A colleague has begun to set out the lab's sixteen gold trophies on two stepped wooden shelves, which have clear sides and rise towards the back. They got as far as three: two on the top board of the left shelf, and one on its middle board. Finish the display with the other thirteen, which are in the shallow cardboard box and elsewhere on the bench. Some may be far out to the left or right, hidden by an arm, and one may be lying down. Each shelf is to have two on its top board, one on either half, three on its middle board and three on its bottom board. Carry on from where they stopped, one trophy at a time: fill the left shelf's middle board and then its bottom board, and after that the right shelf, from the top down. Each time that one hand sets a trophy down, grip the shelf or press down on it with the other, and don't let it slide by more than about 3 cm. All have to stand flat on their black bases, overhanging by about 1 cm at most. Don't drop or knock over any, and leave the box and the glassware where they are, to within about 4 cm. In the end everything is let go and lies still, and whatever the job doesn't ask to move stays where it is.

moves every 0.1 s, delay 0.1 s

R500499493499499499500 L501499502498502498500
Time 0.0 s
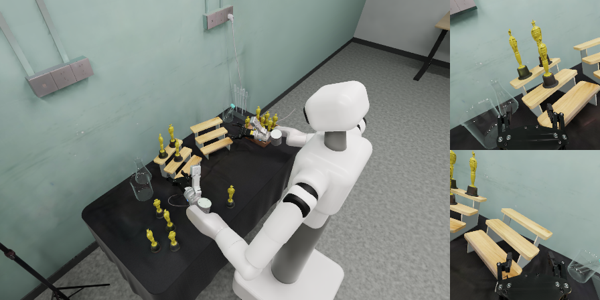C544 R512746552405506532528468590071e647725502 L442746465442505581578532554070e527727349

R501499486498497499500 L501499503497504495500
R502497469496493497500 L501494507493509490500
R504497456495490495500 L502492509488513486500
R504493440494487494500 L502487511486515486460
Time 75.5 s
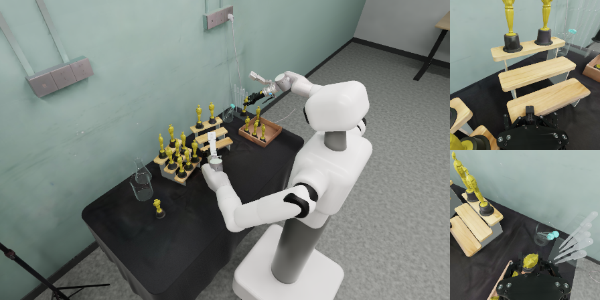C544 R530724590423562517519496598028e644683532 L480760524480537591598500522000e517721390

R449475453
R452482448499497501490
R453486446498497501490e469515498
R452492446498497500490e464518495
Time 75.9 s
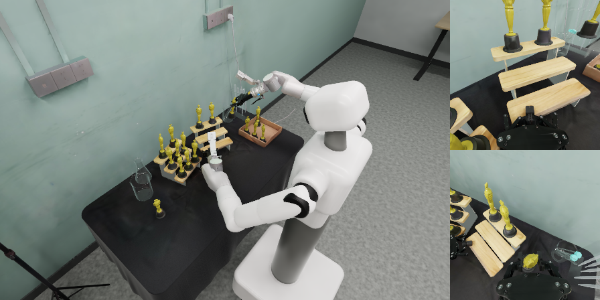C544 R511716572423562516518497598028e634685532 L480760524480537591598500522000e517721390

R450499445498497500490
R449506446498498501490
R448509448498498501490
R451516455497498500490
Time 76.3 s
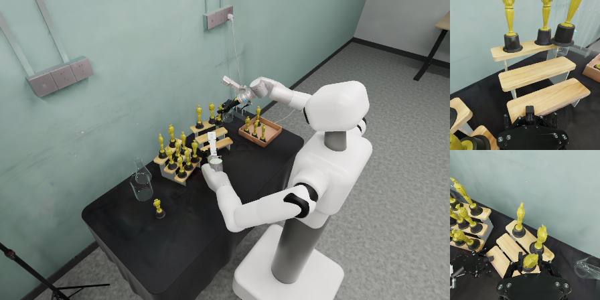C544 R492715553422561515517498599028e619691529 L480760524480537591598500522000e517721390

R454517463497498500490
R463516475
R470515482
R482513492
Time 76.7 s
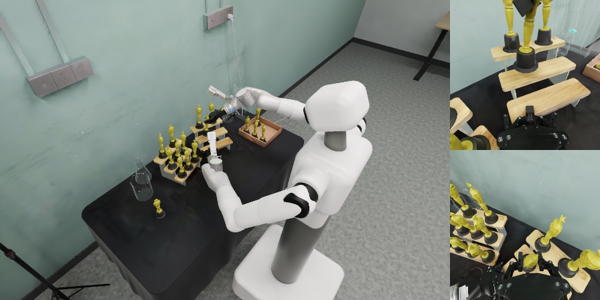C544 R476721540422561511515501599028e605695523 L480760524480537591598500522000e517721390

R490510496e493497498
R497505500e499496501
hold
hold
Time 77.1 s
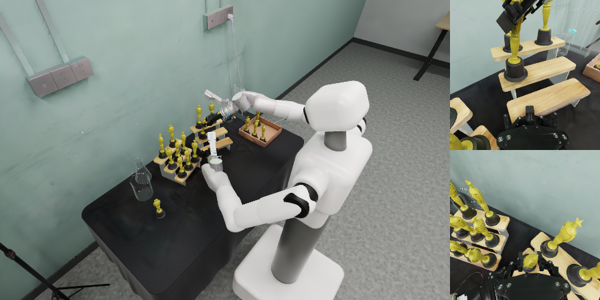C544 R472725538422562511515501599028e601694522 L480760524480537591598500522000e517721390

hold
hold
R499504502 L501502499
R498508503 L501503499
R498511503 L501503499
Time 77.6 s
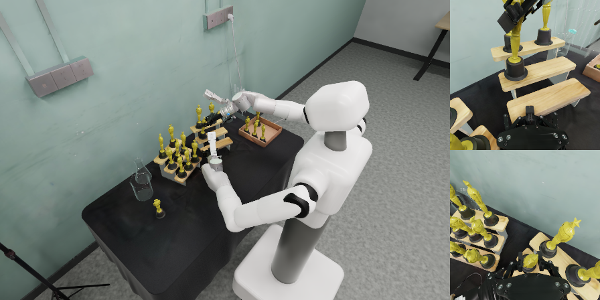C544 R472725539422561511515501599028e601694522 L480760524480537591598500522000e517721390

R497512501 L501503499
R499510500 L501503499
R500508498 L501503499
R500505498500500500521 L501503499
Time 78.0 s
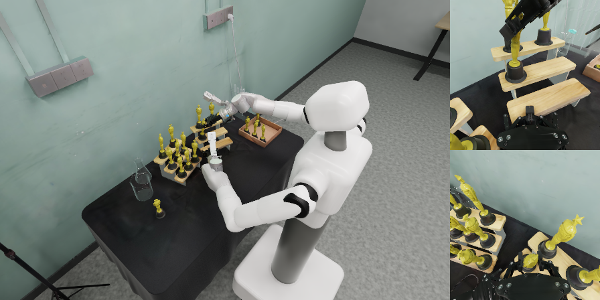C544 R471729540422561512515501599028e601694521 L480760524480537591598500522000e517721390

R500504498500500500521 L501503499
R500503498500500500518 L501503499
R500502498 L501503499
R500501498 L501503499
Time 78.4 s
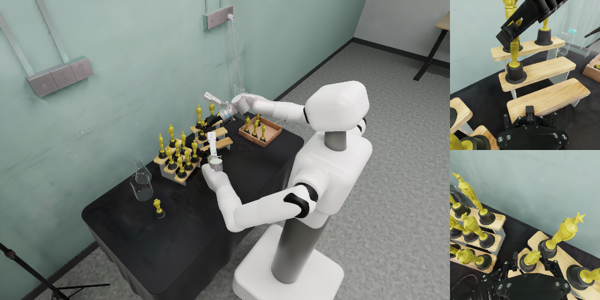C544 R471729540422561512516501599048e601695521 L480760524480537591598500522000e517721390

L501503499
L501503499
L501503499
L501503499
L501503499
R507500500 L501503499
R514499500 L501503499
R532500502 L501503499
R546500503 L501503499
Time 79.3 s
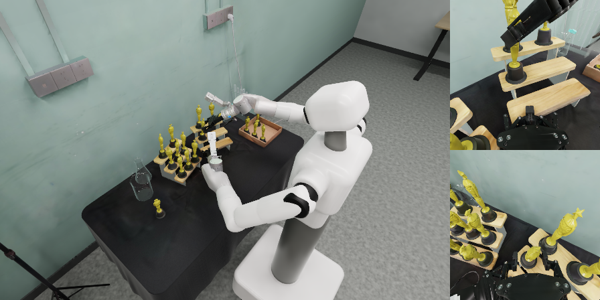C544 R475729539421561512515501599048e606696523 L480760524480537591598500522000e517721390

R560502508500502501500 L501503499
R567503511501503501500 L501503499
R571506514501503501500 L501503499
R571506514501503501500 L501503499
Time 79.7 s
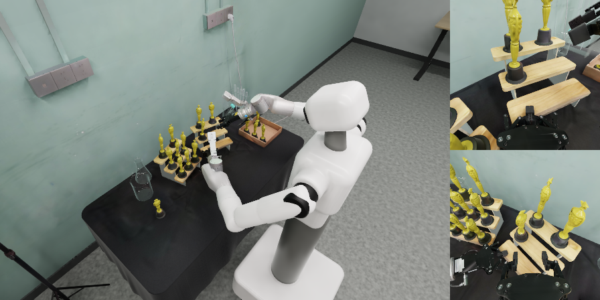C544 R498728542420559513517501598048e629698527 L480760524480537591598500522000e517721390

R573507515501503500500 L501503499
R572507514501503500500 L501503499
R572507515501504500500 L501503499
R573509515501503500500 L501503499
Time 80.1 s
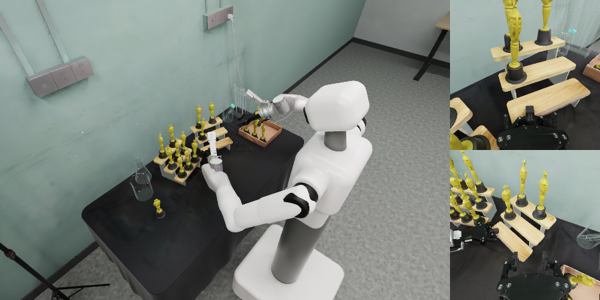C544 R524728547419555517521501598048e656689526 L480760524480537591598500522000e517721390

R570510515501503499500 L501502499
R567512515501504498500 L500500500
R561514512501503498500
R559516511501503498500
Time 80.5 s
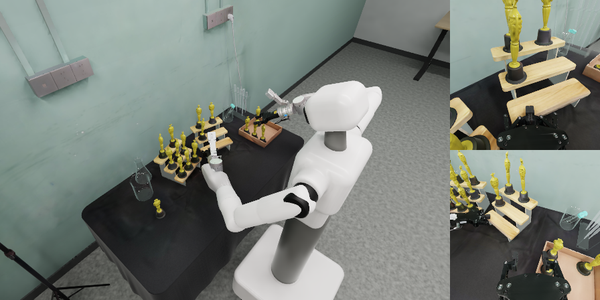C544 R549729553417553521525501597048e675667521 L480760524480537591598500522000e517721390

R548515510
R539515509500502498500
R523513507
R513512506e497495501
